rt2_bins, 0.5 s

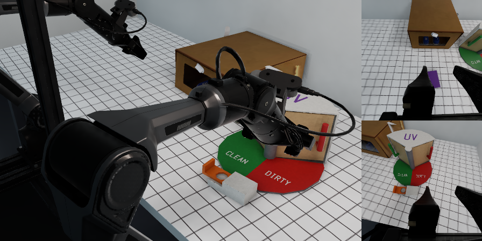R 293 -233 216, 66 15 -73, 24 -97 2, 59. L 297 304 225, 69 0 -72, 0 -100 0, 60. Camera -207 -587 626, 51 68 -53, 80 -60 0

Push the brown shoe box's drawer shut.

1 128 128 128 128 128 128 102 128 128 128 128 128 128 101
